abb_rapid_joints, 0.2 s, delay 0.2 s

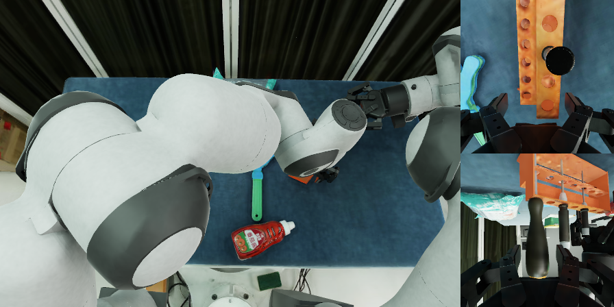R joints -7 40 -19 -100 61 78 -14, 543 -260 161, -15 93 -34, -99 -15 1, 47. L joints -23 31 -24 -117 21 143 -85, 399 -183 61, -1 2 -100, -37 -93 -1, 74. Camera 118 8 866, 37 3 -93, 8 -100 0
T_ROB_R: MoveAbsJ [-7.2,39.8,-19.5,-99.5,61.4,77.5,-14.0], vmax, fine, tool0;
T_ROB_R: g_MoveTo 46.6;
T_ROB_L: MoveAbsJ [-23.2,31.2,-23.9,-116.8,20.8,142.6,-84.6], vmax, fine, tool0;
T_ROB_L: g_MoveTo 74.0;

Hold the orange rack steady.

T_ROB_R: MoveAbsJ [-6.2,37.4,-19.4,-103.4,63.2,80.5,-15.6], vmax, fine, tool0;
T_ROB_L: MoveAbsJ [-23.3,31.4,-23.7,-117.0,21.2,144.2,-84.8], vmax, fine, tool0;
T_ROB_L: g_MoveTo 14.7;
